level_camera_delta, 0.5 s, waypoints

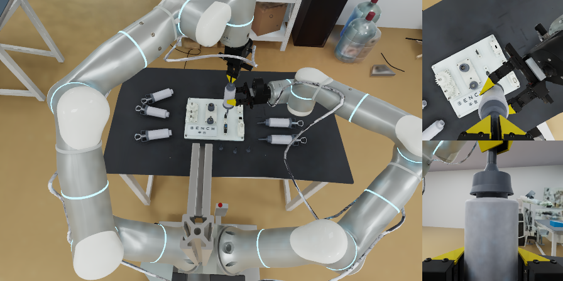R 96 788 661, -99 0 -14, -14 0 99, 43. L 99 680 661, 0 100 0, 85 0 -52, 6. Camera 1034, 2 87 49, 100 -3 0

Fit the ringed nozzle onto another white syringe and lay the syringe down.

R501500502500500500485 L499503501500500501494
